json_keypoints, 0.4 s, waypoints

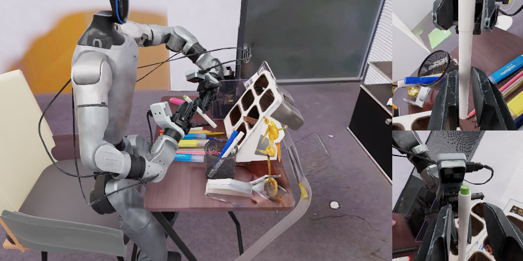R 213 -13 182, 35 84 41, 73 -52 44, 31. L 243 6 144, -20 -92 -34, -78 36 -51, 10. Camera 295 -835 654, -7 82 -57, 100 8 -1
{"right": {"points": [170.4, -113.9, 132.3, 193.9, 0.4, 170.3, 231.1, -26.0, 192.7]}, "left": {"points": [266.4, 116.7, 184.7, 230.7, 11.9, 135.9, 254.3, 1.1, 151.3]}}

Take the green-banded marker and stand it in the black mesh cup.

{"right": {"points": [171.5, -109.3, 133.9, 205.5, -2.9, 178.7, 220.0, -13.2, 187.8]}, "left": {"points": [268.0, 116.0, 186.5, 236.0, 9.6, 140.0, 251.6, 2.3, 150.2]}}
